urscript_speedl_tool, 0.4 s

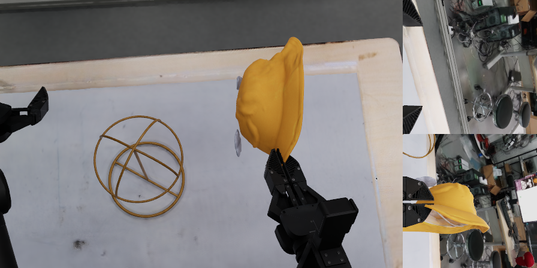R 126 912 217, -24 40 88, 97 19 18, 5. L -346 1042 398, 17 61 77, 98 -1 -21, 108. Camera 1203, 0 96 27, 100 0 0

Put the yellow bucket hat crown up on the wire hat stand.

speedl(in_tool([0.067, -0.076, -0.017, 0.38, 0.09, 0.61]), a=5) # right
rq_move(255) # right
speedl(in_tool([0.000, 0.000, 0.000, 0.00, 0.00, 0.00]), a=5) # left
rq_move(0) # left
